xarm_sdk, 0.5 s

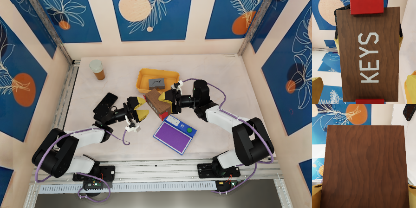R 261 -37 229, 0 100 -9, -2 -9 -100, 72. L 244 44 228, 27 -96 10, 0 -10 -100, 93. Camera -172 -12 961, 51 0 -86, -2 -100 -2
right.set_servo_cartesian([261.1, -37.0, 229.4, -94.9, 1.2, -0.4])
right.set_gripper_position(656)
left.set_servo_cartesian([243.6, 44.4, 228.3, -84.5, -1.4, -164.6])
left.set_gripper_position(850)

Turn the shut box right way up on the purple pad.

right.set_servo_cartesian([261.0, -37.0, 229.4, -95.0, 1.4, -0.4])
right.set_gripper_position(562)
left.set_servo_cartesian([240.7, 38.8, 222.0, -85.7, -1.7, -165.5])
left.set_gripper_position(847)
